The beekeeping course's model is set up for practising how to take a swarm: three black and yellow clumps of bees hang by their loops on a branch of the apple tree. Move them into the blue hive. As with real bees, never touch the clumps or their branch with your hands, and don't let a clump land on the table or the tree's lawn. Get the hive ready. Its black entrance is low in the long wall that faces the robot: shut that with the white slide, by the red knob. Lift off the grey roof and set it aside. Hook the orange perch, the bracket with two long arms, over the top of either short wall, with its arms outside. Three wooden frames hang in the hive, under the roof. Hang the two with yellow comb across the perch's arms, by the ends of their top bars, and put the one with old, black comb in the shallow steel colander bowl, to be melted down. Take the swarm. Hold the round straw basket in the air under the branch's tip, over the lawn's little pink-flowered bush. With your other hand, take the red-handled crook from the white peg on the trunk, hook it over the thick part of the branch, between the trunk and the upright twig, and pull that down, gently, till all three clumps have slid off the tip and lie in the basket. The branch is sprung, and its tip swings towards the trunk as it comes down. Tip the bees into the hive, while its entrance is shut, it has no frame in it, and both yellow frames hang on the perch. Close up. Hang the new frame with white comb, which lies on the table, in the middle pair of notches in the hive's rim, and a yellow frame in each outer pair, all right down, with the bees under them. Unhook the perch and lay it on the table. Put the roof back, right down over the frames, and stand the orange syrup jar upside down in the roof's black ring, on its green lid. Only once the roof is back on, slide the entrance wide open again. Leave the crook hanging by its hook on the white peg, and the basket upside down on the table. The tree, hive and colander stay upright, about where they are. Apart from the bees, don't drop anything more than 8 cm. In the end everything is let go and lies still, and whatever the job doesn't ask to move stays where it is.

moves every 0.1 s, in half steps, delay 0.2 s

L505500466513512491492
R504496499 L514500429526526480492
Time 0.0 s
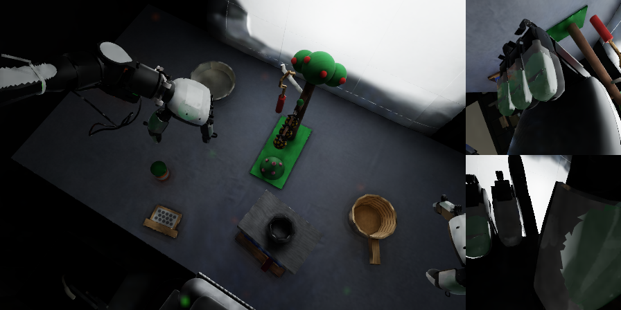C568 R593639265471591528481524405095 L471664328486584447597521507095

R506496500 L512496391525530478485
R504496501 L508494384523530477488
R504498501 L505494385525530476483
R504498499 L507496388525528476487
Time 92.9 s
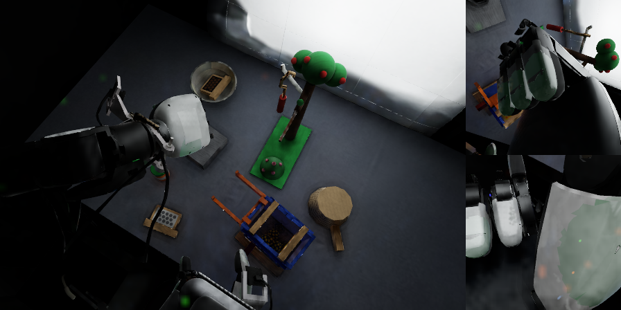C568 R490644259516551585595468501088 L470633310479598498584519551089

R424576547508534529500
R408582547500528529500
R398578544494522527500
R391566542492518527500
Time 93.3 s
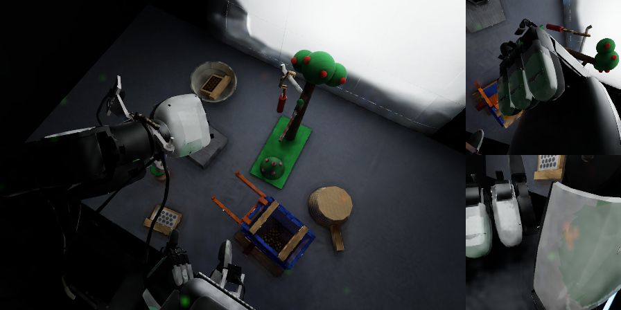C568 R480656268530547583595484475089 L470633310479598498584519551089

R386556543492516527500
R410554531495512519500
R434552519497506512500
R465536507
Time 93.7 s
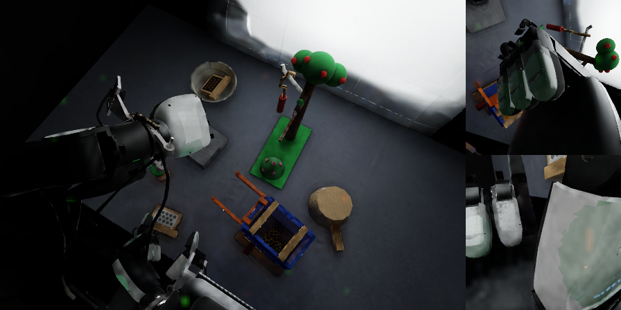C568 R462668276530557577593499464089 L470633310479598498584519551089

R489518503
R500506500
hold
hold
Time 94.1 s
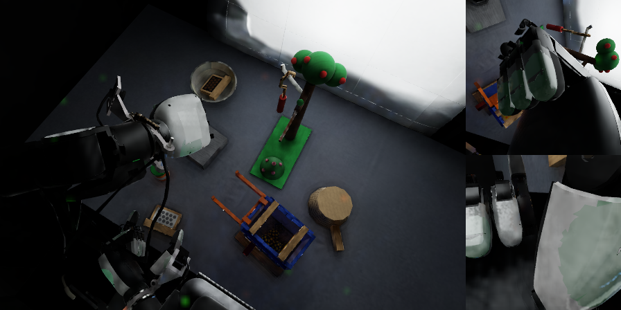C568 R458672277529558576593501463089 L470633310479598498584519551089

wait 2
R502516501
R504532501
R504536501
R502532501
R498526501
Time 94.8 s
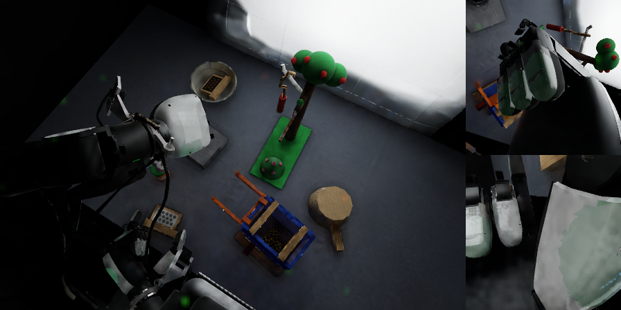C568 R460676277531558575593501462089 L470633310479598498584519551089

R496524501
R498518499499500498475
R500510500499500498475
R498502499500500500483
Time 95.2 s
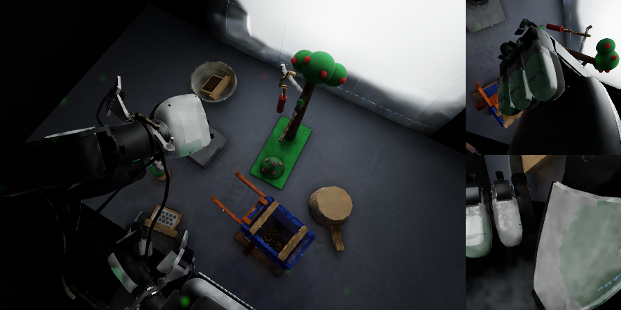C568 R459680278530558576593501462086 L470633310479598498584519551089

R498500499500500500487
R498500499500500500487
R498498499500500500487
R502470499499502502490
R507442498496502505490
R532416497488512521490
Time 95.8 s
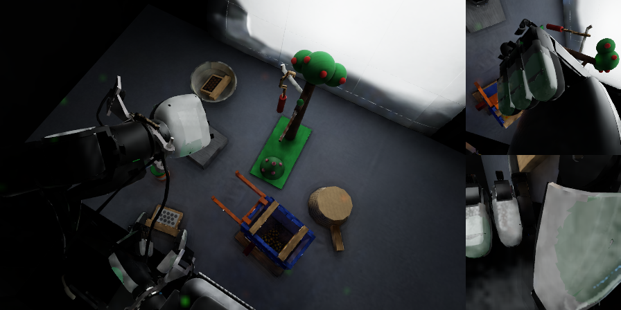C568 R459680277532559575592499462082 L470633310479598498584519551089

R559398498481522536490
R577392499480528542490
R582394498478528540490
R582396496479528538490
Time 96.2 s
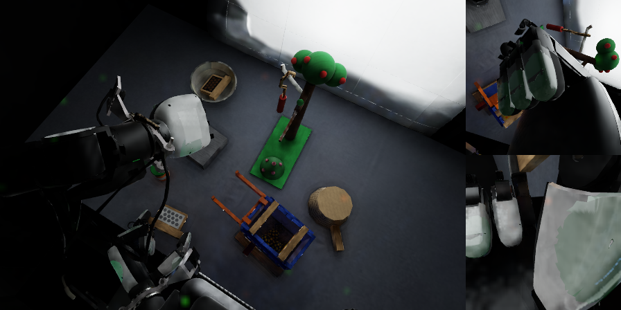C568 R467665276526575561586511449082 L470633310479598498584519551089

R582394496479528538490
R582402496478530540490
R586406497481530538490
R588424498481530536490
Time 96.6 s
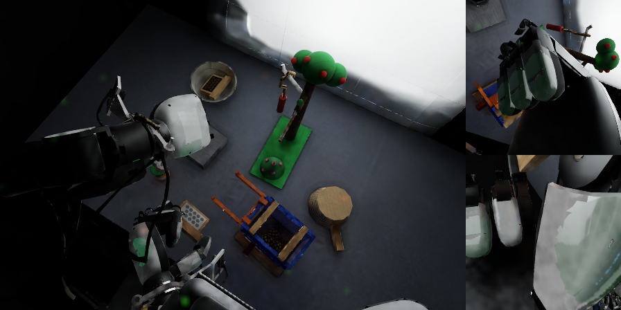C568 R481648275513591540569521430082 L470633310479598498584519551089

R590442498480530536490
R591462501480530536490
R593470503480530536490
R595486502478530535490
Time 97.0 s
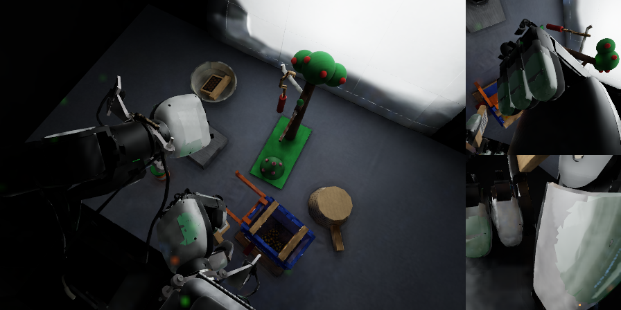C568 R495638273492597523546524415082 L470633310479598498584519551089

R597494502478532535490
R598504500478532535490
R597506502477532537490
R599510503475534537490
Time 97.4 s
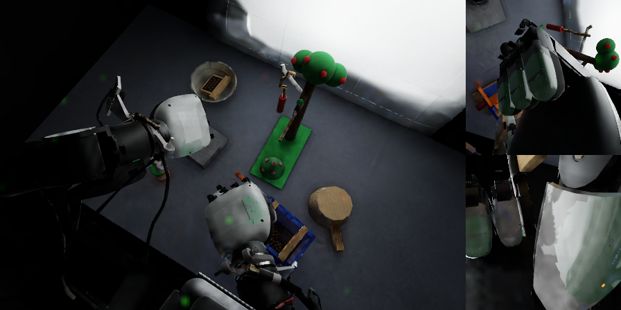C568 R508638272468594508524516404082 L470633310479598498584519551089

R602510506477536537490
R584520505484528529490
R567532504488520520490
R541526501492510508490
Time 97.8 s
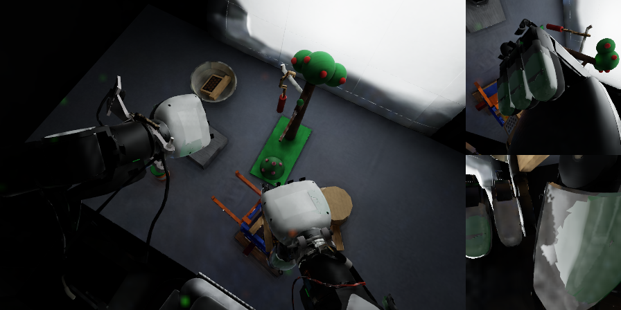C568 R523641271445584502502503400082 L470633310479598498584519551089

R518510501
R503498503
hold
hold
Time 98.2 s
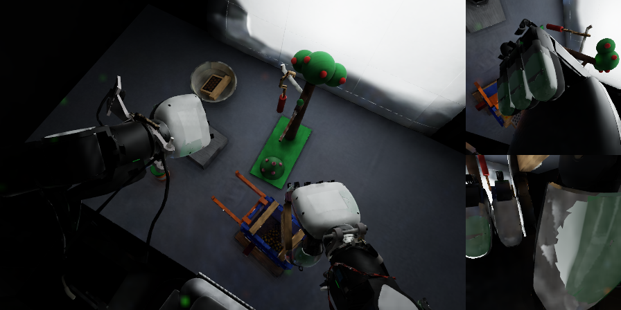C568 R529644272442582501496499400082 L470633310479598498584519551089

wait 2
R492504498
R483510495498498499490
R485522494
R490532497
R497530497498516499490
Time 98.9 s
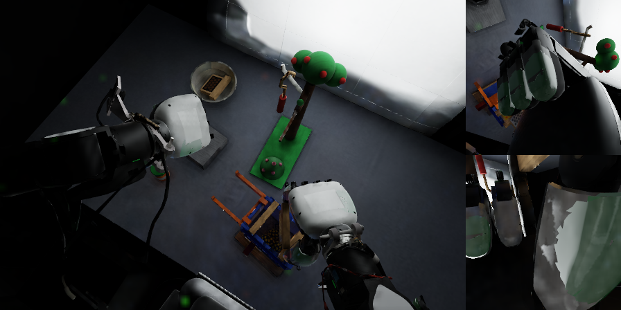C568 R527646272442582501497499400082 L470633310479598498584519551089

R499524496498532499490
R502516494499548498490
R494512490498556499490
R493510490501560498490
